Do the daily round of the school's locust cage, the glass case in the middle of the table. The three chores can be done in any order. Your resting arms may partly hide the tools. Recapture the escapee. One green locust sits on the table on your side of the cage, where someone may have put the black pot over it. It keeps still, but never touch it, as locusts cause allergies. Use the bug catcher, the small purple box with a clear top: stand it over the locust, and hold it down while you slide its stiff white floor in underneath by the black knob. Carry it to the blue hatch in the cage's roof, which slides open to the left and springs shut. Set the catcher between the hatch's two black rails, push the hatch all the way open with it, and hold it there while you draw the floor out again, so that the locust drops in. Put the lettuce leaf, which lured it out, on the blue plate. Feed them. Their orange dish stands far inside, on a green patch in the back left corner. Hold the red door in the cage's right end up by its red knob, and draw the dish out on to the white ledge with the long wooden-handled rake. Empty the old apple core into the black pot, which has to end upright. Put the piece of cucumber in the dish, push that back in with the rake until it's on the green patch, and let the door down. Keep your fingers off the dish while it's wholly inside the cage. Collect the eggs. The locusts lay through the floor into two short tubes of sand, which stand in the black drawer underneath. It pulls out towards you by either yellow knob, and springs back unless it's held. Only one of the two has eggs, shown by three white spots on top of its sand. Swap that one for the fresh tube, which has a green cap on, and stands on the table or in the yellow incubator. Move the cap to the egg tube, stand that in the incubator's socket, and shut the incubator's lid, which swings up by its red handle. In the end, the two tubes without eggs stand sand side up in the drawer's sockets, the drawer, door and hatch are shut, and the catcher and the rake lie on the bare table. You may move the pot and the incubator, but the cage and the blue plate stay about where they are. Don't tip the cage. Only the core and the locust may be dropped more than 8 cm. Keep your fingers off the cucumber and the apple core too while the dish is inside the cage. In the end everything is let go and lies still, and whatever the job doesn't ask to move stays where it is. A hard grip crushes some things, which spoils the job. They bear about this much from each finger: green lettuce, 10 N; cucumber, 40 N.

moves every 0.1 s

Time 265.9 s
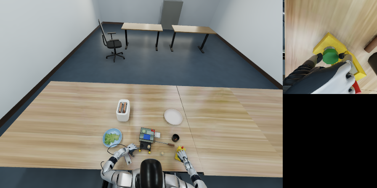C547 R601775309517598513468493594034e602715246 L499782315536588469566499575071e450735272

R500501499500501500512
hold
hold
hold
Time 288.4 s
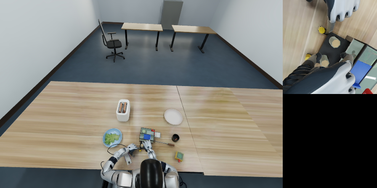C547 R520765326491598520465478591041e570748276 L499782315536588469566499575071e450735272

R532487487501501503500
R532488487501501503507
R534487487501501503507
R533488488501501503505
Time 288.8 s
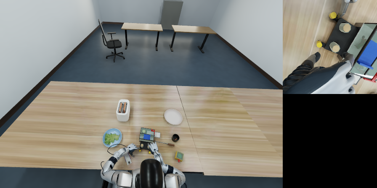C547 R534761320488597520468477592048e583744268 L499782315536588469566499575071e450735272

R531488487501501503507
R529489488501501503507
R529490489
R520491493501501503500
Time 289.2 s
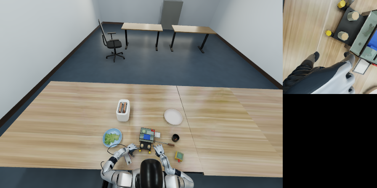C547 R544758315486597520470476592053e593737260 L499782315536588469566499575071e450735272

R517493495501501502506
R515494496500501502506
R515495496e509487484
R512496497e506491485
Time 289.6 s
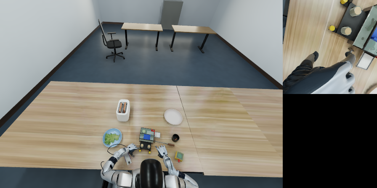C547 R549757313483597520471476593057e596732255 L499782315536588469566499575071e450735272

R511496498
R510496499
R510497498
R510498498
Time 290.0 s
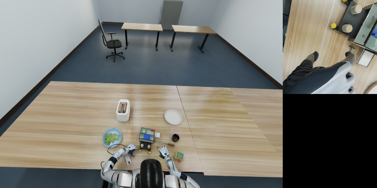C547 R551756312483596520471475593057e598729252 L499782315536588469566499575071e450735272

R509498498501500500500
R506499499
R504499500e500499495
R503500500
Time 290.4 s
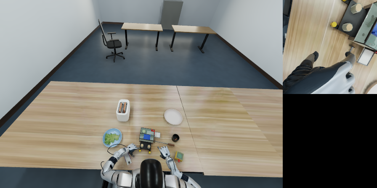C547 R552755311481596521471474592057e599727250 L499782315536588469566499575071e450735272

R503501500
R504502500
R504502500
R503501500
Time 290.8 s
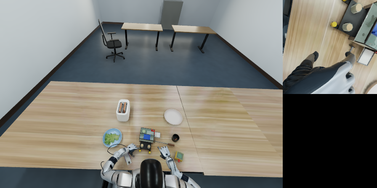C547 R553755311482596521471474592057e599727250 L499782315536588469566499575071e450735272

R502501500
hold
hold
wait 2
L502499508
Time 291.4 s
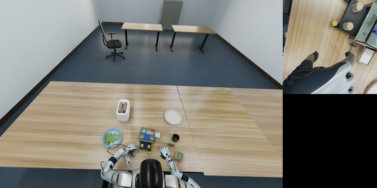C547 R553755311483596521471474592057e599727250 L499782315536588469567499575071e450735272

L503499515
L503500520
L503501519499499500500
L503502520
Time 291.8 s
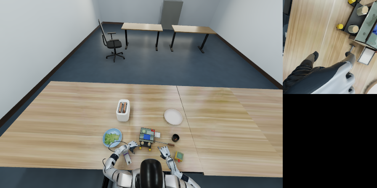C547 R553755311483596521471474592057e599727250 L501782322536588470567498574071e452736277

L503501520499498501500
L503501518
L501501516
L501501513
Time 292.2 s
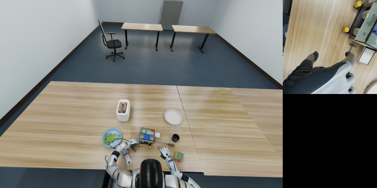C547 R553755311483596521471474592057e599727250 L502782328536588470566499575071e455736282

L501501511
L500493507
L500485503
L499470495
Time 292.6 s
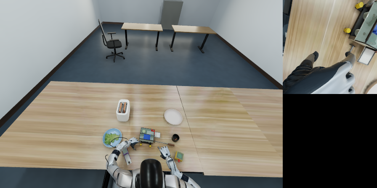C547 R553755311483596521471474592057e599727250 L501779329535588468566501575071e455735282

L501459488502498499500
L497455482507494501500
L497452483512490502500
L495458486515487503500
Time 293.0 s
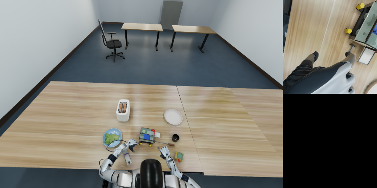C547 R553755311483596521471474592057e599727250 L499766321534591476561498579071e447730272

L495462492518486503500
L493469495518486504495
L491471497518486505495
L494479501513490503500
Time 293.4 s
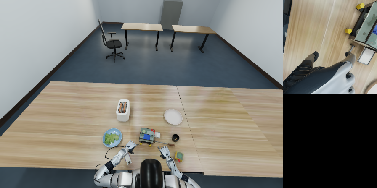C547 R553755311483596521471474592057e599727250 L497758317533594493551488585069e443727263

L496488504508494502500
L498494506505497501500
L498498504503498501500
L498499503
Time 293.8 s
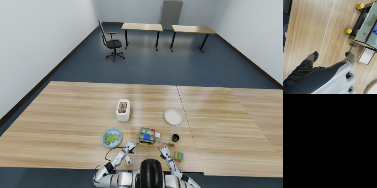C547 R553755311483596521471474592057e599727250 L497755317531595500548484586069e443726262

L498499503
L499499502
hold
hold
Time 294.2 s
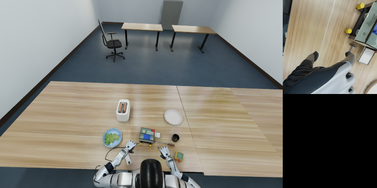C547 R553755311483596521471474592057e599727250 L496755318531595502547483586069e443726262

hold
hold
hold
hold
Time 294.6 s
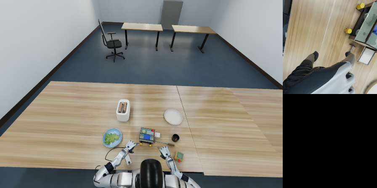C547 R553755311483596521471474592057e599727250 L496755318531595502547483586069e443726262

hold
hold
hold
hold
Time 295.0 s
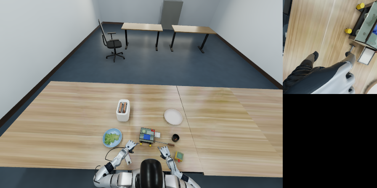C547 R553755311483596521471474592057e599727250 L496755318531595502547483586069e443726262

hold
hold
hold
hold
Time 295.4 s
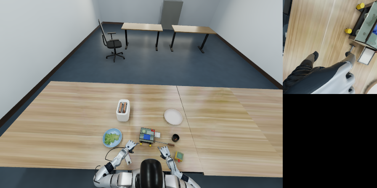C547 R553755311483596521471474592057e599727250 L496755318531595502547483586069e443726262

done
